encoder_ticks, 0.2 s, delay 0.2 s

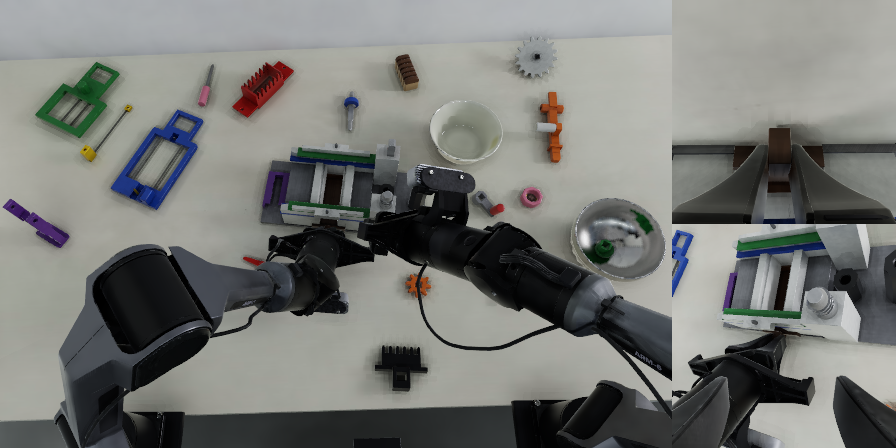R joints 44 78 -41 -4 16 52, 258 -67 171, 50 43 -75, 4 -88 -47, 61. L joints -55 117 -52 91 29 48, 311 27 22, 63 -9 -77, 14 99 1, 12. Camera -17 -1 830, 40 1 -92, -2 -100 -2
2553,2933,1584,1999,2229,2642,61,1421,3374,1457,3082,2375,2599,12

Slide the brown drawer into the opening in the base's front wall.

2553,2933,1584,1999,2230,2642,60,1428,3380,1443,3077,2373,2606,0
